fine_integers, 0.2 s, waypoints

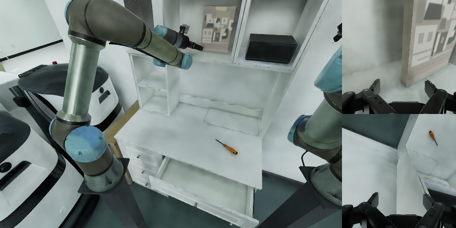R 380 -500 670, 48 2 -88, -3 100 1, 88. L 727 43 543, 59 -70 -41, -77 -64 0, 88. Camera -313 119 870, 76 8 -65, 8 -100 -4
38035,-49990,67013,-388,26418,181,8759,72680,4275,54270,20955,-9775,13571,8760

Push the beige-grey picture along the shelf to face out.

38035,-49990,67014,-387,26418,182,8760,68405,7450,55567,20921,-9645,13797,8760
